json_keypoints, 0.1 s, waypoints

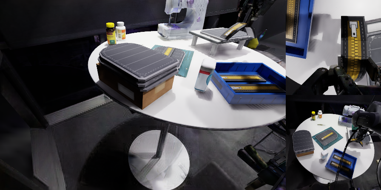R 584 -170 165, 1 -4 -100, 95 -32 2, 43. Camera 289 508 273, 64 -44 -63, -54 -84 4
{"arm": {"points": [582.2, -165.6, 285.0, 553.5, -159.8, 164.3, 613.5, -180.1, 165.7]}}

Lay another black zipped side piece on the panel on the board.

{"arm": {"points": [632.3, -210.2, 293.5, 620.5, -207.4, 173.6, 642.4, -213.9, 173.4]}}
